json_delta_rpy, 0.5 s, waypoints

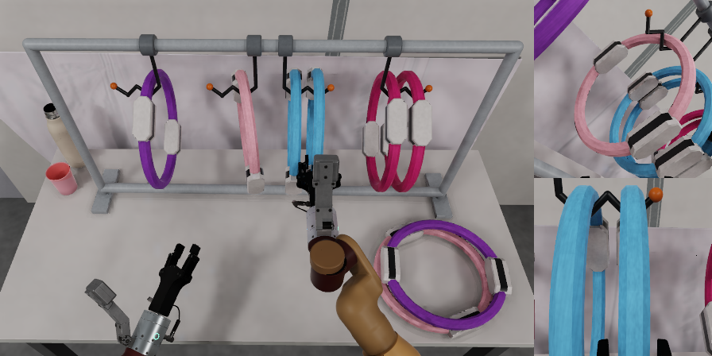R 597 -111 301, 99 -4 -10, -4 -100 1, 35. L 449 167 199, 91 -36 19, -40 -65 64, 55. Camera 1 1 1008, 62 -1 -79, -2 -100 -1

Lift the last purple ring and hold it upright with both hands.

{"right": {"position": {"x": -12.6, "y": -1.0, "z": 6.5}, "rotation": {"roll": 0.1, "pitch": -0.8, "yaw": -0.2}, "grip": 0.51}, "left": {"position": {"x": -0.2, "y": -0.1, "z": -0.1}, "grip": 0.80}}
